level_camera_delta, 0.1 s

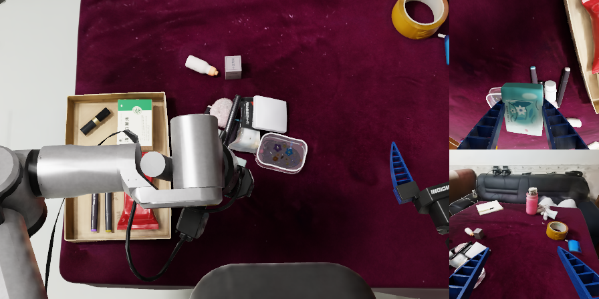R 335 905 224, -26 26 93, 96 1 27, 102. L 0 1012 183, 13 99 10, -92 8 39, 48. Camera 1151, 0 97 23, 100 0 0

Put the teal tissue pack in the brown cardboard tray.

L493503500498499499455
